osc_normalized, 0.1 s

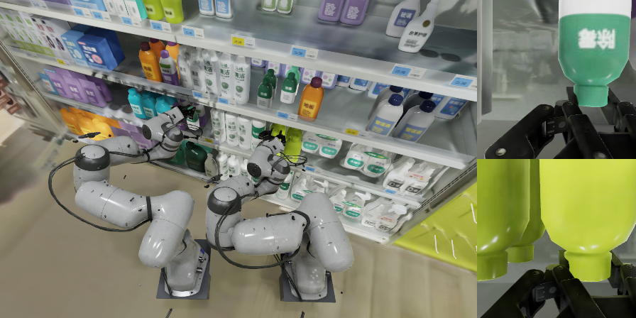R 586 -154 172, 89 -36 -27, 37 93 0, 42. L 737 301 191, 84 -42 -34, 45 89 1, 32. Camera -315 10 1140, 60 2 -80, 2 -100 -1

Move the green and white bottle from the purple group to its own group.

[0.000, 0.000, 0.000, 0.000, 0.000, 0.000, 0.95, 0.000, 0.000, 0.000, 0.000, 0.000, 0.000, 1.00]
